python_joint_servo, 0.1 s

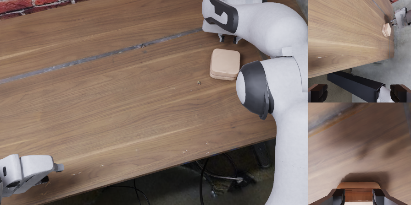R joints -10 49 -5 -82 7 118 53, 658 -401 72, -20 9 -97, -43 -90 1, 33. L joints -15 -12 38 -158 -45 118 100, 327 261 194, 1 -77 -64, -2 -64 77, 78. Camera 56 56 1127, 38 -11 -92, -29 -96 0
right.servo_j([-0.168, 0.859, -0.092, -1.438, 0.127, 2.065, 0.927])
right.gripper.move(0.033)
left.servo_j([-0.253, -0.212, 0.667, -2.760, -0.778, 2.060, 1.751])
left.gripper.move(0.078)

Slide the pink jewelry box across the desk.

right.servo_j([-0.171, 0.949, -0.086, -1.390, 0.131, 2.107, 0.917])
right.gripper.move(0.035)
left.servo_j([-0.276, -0.121, 0.715, -2.781, -0.899, 1.988, 1.911])
